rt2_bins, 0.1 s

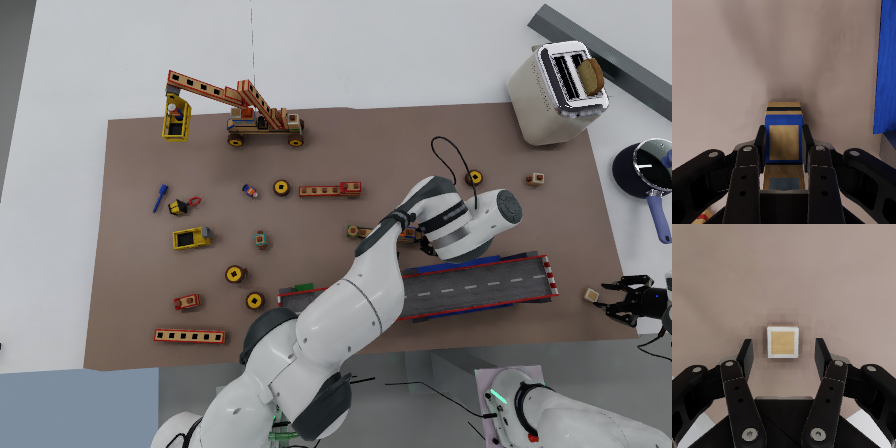R 288 -616 46, 16 21 -97, 80 -59 0, 58. L 485 -118 40, 4 25 -97, -99 14 0, 31. Camera 324 140 934, 23 -2 -97, -5 -100 1

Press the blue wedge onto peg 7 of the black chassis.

0 128 128 128 128 128 128 87 129 127 127 130 128 128 117
